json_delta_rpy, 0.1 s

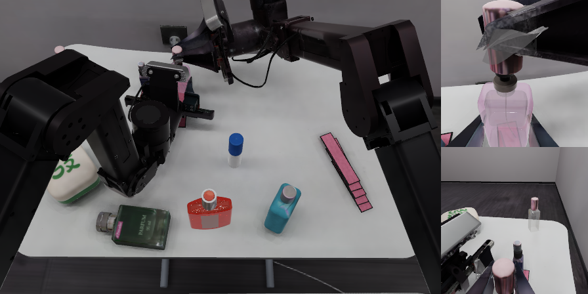R 483 64 115, -19 98 -12, 98 18 -4, 18. L 477 69 38, 96 -21 -18, -22 -98 1, 39. Camera -5 -5 691, 45 -1 -89, 0 -100 1

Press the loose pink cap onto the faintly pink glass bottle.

{"right": {"position": {"x": -0.1, "y": 0.1, "z": -1.7}, "grip": 0.07}, "left": {"grip": 0.31}}
